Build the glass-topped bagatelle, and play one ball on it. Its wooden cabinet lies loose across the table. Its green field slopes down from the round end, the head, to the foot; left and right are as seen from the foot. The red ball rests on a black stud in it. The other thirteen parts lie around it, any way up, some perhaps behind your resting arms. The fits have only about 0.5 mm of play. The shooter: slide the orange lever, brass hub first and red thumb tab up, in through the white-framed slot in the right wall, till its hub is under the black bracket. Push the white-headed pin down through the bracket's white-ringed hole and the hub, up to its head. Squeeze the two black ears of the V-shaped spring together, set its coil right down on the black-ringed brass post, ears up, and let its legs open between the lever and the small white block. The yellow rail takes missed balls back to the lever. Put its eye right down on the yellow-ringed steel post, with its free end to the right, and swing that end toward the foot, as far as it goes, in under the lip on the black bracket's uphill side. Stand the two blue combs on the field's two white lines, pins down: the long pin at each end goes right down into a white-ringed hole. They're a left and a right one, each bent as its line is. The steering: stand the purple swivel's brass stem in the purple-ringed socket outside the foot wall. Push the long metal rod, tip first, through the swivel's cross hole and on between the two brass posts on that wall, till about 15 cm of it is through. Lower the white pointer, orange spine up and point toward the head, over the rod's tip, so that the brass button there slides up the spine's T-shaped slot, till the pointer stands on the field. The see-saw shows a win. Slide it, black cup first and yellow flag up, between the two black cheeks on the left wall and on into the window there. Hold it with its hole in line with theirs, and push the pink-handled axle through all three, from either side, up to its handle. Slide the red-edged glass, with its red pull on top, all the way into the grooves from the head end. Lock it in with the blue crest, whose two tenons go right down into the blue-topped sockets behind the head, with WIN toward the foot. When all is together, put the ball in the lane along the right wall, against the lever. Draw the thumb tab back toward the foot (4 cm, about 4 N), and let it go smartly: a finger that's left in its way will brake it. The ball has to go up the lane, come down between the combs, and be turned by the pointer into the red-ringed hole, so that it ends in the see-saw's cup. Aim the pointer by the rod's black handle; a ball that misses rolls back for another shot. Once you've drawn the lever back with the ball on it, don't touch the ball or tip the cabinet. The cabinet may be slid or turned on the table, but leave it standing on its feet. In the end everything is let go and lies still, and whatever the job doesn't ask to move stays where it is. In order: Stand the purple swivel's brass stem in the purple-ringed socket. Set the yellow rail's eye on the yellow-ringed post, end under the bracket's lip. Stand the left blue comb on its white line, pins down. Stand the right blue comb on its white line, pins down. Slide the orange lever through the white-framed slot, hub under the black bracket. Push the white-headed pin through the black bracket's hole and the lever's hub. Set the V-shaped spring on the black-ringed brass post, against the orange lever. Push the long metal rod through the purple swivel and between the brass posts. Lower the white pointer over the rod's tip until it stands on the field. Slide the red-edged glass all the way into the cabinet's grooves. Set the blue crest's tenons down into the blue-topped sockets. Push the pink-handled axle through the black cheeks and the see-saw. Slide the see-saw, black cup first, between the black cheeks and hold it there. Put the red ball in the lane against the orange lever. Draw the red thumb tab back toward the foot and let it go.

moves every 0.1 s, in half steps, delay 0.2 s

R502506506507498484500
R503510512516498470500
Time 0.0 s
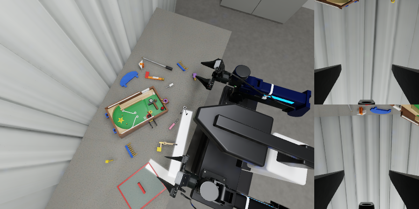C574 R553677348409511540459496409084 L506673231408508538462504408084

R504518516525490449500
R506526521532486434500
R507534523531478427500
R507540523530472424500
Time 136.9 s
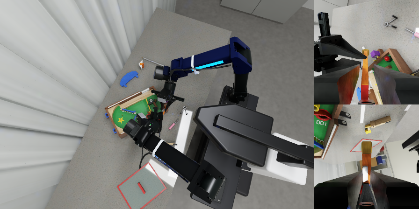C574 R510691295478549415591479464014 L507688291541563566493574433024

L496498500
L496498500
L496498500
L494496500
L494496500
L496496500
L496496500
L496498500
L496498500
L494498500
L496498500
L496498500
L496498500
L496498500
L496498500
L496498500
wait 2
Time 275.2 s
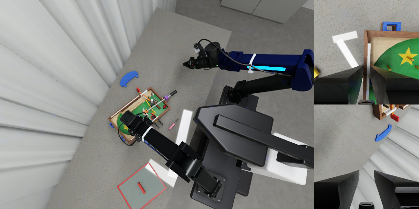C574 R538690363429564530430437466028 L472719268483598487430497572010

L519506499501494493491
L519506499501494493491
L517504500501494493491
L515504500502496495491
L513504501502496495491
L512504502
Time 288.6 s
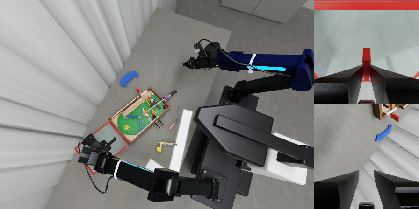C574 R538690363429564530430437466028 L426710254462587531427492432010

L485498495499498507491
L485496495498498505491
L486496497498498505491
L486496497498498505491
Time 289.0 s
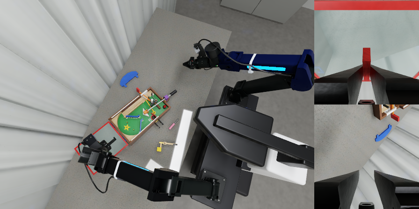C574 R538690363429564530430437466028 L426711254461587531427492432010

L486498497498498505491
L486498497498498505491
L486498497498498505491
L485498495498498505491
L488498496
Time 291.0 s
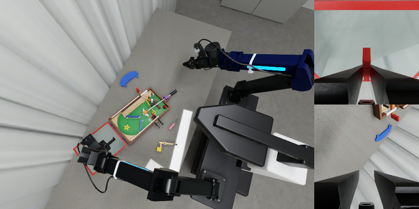C574 R538690363429564530430437466028 L424710254460587530428490432010

L505498507
L510498509
L509494512
L508492514
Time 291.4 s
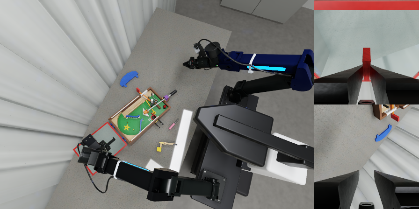C574 R538690363429564530430437466028 L424711253460586530428490431010

L507494512
L506498509
L507500508
L507500508
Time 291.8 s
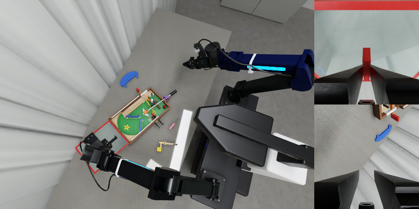C574 R538690363429564530430437466028 L426711256459586530428490431010

L508496510
L508498510
L511498511
L507498508
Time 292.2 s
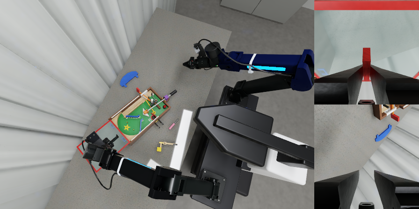C574 R538690363429564530430437466028 L428712257459586530428490431010

L509498507
L512498508
L513500512
L517502515
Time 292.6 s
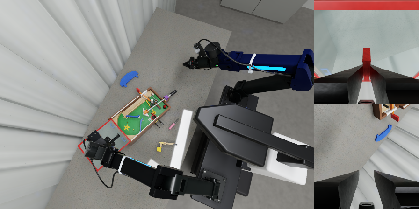C574 R538690363429564530430437466028 L429712258458586530428489431010

L516500513
L509498507
L509498507
L512500508
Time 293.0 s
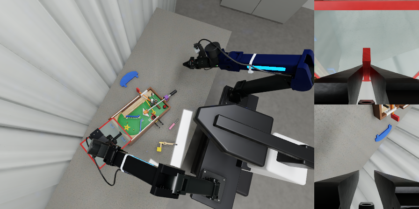C574 R538690363429564530430437466028 L431713261459586531428490431010

L513500512
L513500512
L513500510
L511500506
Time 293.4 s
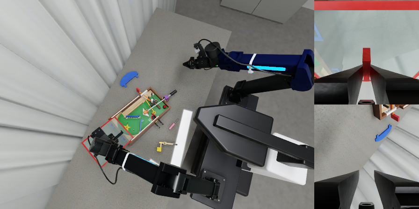C574 R538690363429564530430437466028 L433713262459586531428490431010

L506498504
hold
hold
hold
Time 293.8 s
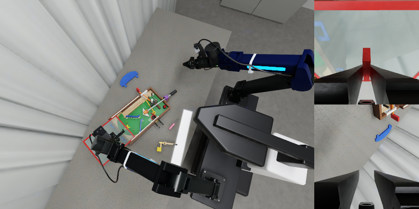C574 R538690363429564530430437466028 L435713264458586531428490431010

hold
hold
hold
hold
hold
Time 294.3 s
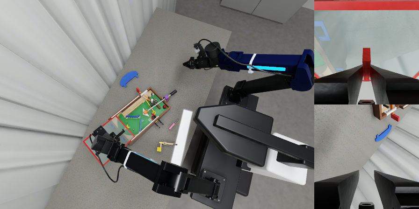C574 R538690363429564530430437466028 L435713264458586530428490431010

L500500500500500500514
L500500500500500500508
L500500500500500500505
L502508499
L504510499
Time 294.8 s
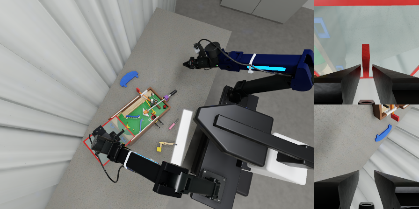C574 R538690363429564530430437466028 L434712264457585530429489431019

L504510499
L504510499
L504508499
L504508499
L504510499
L504510499
L504510499
L504510499
L504510499
L504508499
L502508499
L502508499
L502506499
hold
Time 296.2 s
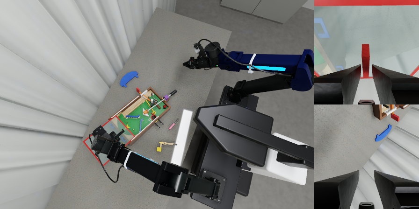C574 R538690363429564530430437466028 L434712264457585530429489431018

hold
L506504504
L509502507
L513502510
L511500511
L515498516
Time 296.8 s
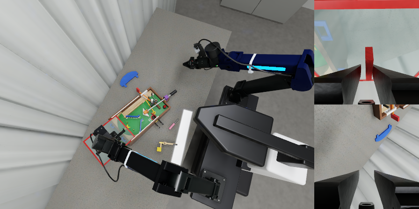C574 R538690363429564530430437466028 L435713264458586530428489431018

L518498519
L522500523
L525500525503504497500
L526502526505504496500
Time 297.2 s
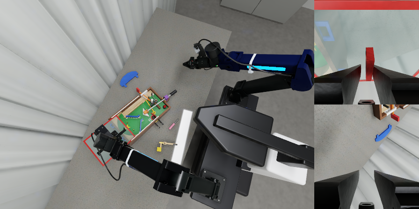C574 R538690363429564530430437466028 L436713265456585528430487430018

L526502526505504496500
L525502525505504496500
L527502526505504496500
L525502525505504496500
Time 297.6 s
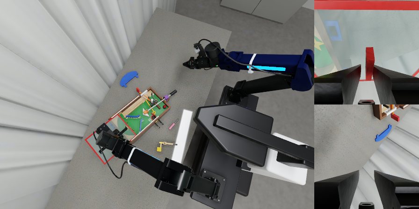C574 R538690363429564530430437466028 L438714267456585528430486430018

L525502525505504496500
L524502523505504496500
L525502525503504497500
L522500523503504497500
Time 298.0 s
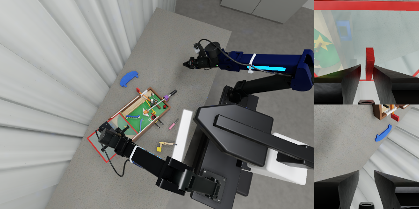C574 R538690363429564530430437466028 L440714269456585528430487430018

L522500522
L521500520
L520500518
L518498519
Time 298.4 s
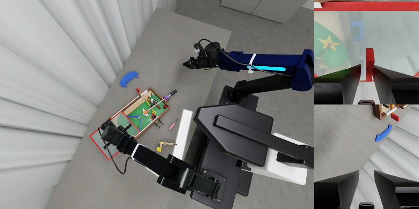C574 R538690363429564530430437466028 L443715271457586528429487431018

L518498519
L517498517
L516498517
L515498516
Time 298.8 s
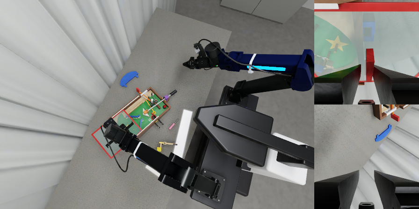C574 R538690363429564530430437466028 L446715274458586529429488431018

L512496515
L514496514
L514496514
L515496516
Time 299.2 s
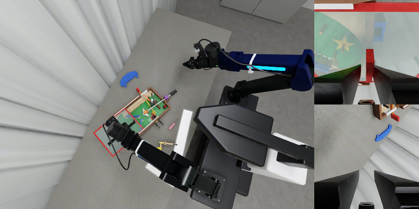C574 R538690363429564530430437466028 L448716276458586529429488431018

L515496516
L515496516
L515498516
L515498516
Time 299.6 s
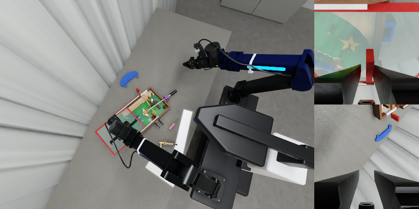C574 R538690363429564530430437466028 L450716278458586529429488431018

L515496516
L515496516
L515496516
L514496514
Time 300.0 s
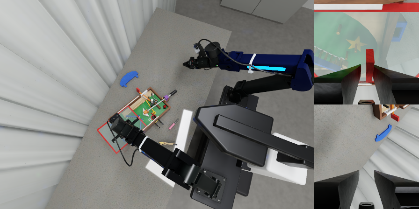C574 R538690363429564530430437466028 L452716280458586529429488431018

L515496516
L512496515
L512496515
L512496515
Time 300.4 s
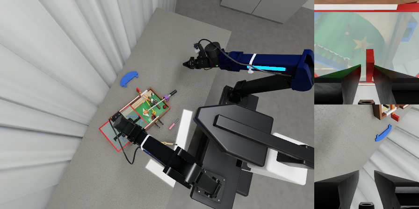C574 R538690363429564530430437466028 L454716282458586529429488431018

L514496514
L515496516
L515496516
L515496516
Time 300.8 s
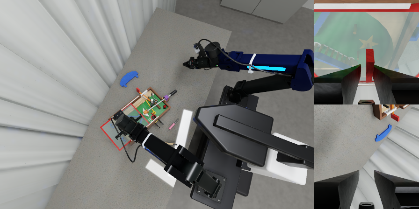C574 R538690363429564530430437466028 L456717284458586529429488431018

L515496516
L514498514
L514498514
L514496514
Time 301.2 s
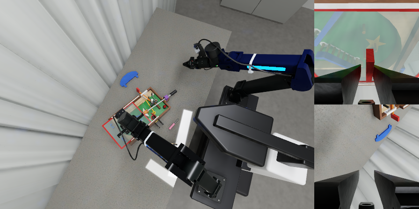C574 R538690363429564530430437466028 L458717286458586529429488431018

L515496516
L515496516
L514496514
L513496512
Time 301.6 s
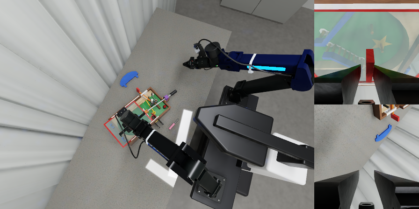C574 R538690363429564530430437466028 L460717288458586529429488431018

L514496514
L515496516
L515496516
L515496516
